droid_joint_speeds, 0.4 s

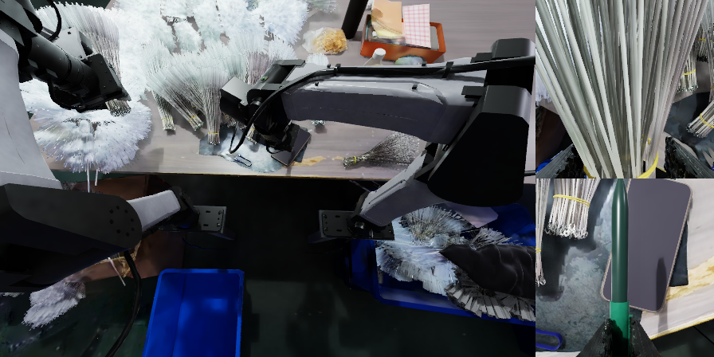R joints 61 94 73 -64 24 78, 210 -13 120, 40 -13 -91, -32 -95 -1, 12. L joints 29 64 78 -76 3 -1, 217 360 252, 42 18 -89, 47 -88 4, 48. Camera -87 0 553, 38 3 -92, 4 -100 -2

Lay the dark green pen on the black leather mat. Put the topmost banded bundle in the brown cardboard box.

[0.16, 0.21, -0.13, 0.35, -0.03, -0.07, 1.00, 0.64, 0.11, 0.08, -0.03, 0.10, 0.12, 0.95]
